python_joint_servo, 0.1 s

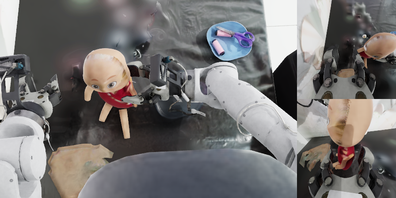R joints -27 -74 3 -42 -50 -49 -34, 487 72 125, 7 100 -7, 99 -7 -8, 79. L joints 86 -86 -90 -130 83 9 -69, 460 248 220, 82 -1 -57, 6 -99 10, 40. Camera 150 20 986, 32 -1 -95, -2 -100 0
right.servo_j([-0.463, -1.299, 0.060, -0.729, -0.865, -0.862, -0.598])
right.gripper.move(0.079)
left.servo_j([1.504, -1.503, -1.565, -2.268, 1.441, 0.159, -1.202])
left.gripper.move(0.040)

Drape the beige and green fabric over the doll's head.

right.servo_j([-0.484, -1.218, 0.063, -0.797, -0.865, -0.854, -0.625])
right.gripper.move(0.080)
left.servo_j([1.570, -1.525, -1.553, -2.301, 1.475, 0.206, -1.249])
